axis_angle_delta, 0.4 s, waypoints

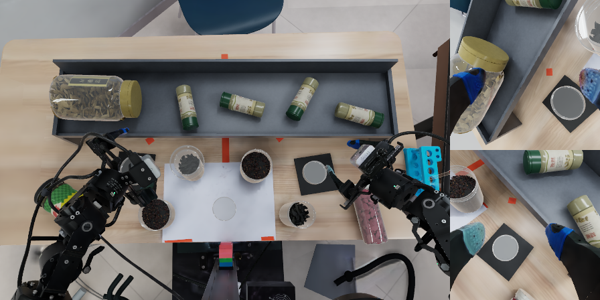R 270 -247 193, 61 49 -62, 70 -70 15, 63. L 292 175 205, 72 -29 -63, -69 -44 -58, 95. Camera 153 -7 848, 20 0 -98, -3 -100 -1

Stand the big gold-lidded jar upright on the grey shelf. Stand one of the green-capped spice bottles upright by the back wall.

right position: 7.7 -7.8 -1.0; rotation: -0.90 0.44 0.05 11.0; gripper: 6.2
left position: 8.6 3.8 1.0; rotation: 0.90 -0.08 -0.44 28.8
